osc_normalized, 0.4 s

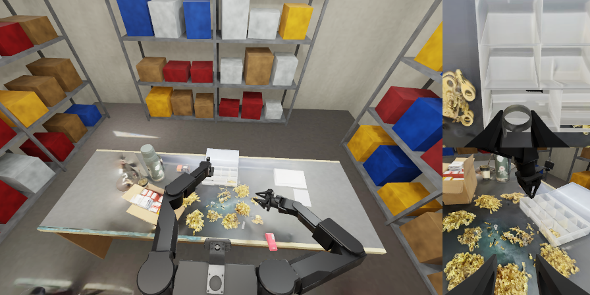R 444 -206 195, 42 87 -25, 90 -43 2, 37. L 667 112 75, 24 0 -97, -5 -100 -1, 25. Camera -100 -19 1156, 70 3 -71, 5 -100 0

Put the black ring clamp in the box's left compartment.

[0.001, 0.003, -0.002, 0.001, 0.004, 0.002, 0.24, -0.003, -0.005, 0.007, 0.001, -0.002, -0.003, 1.00]
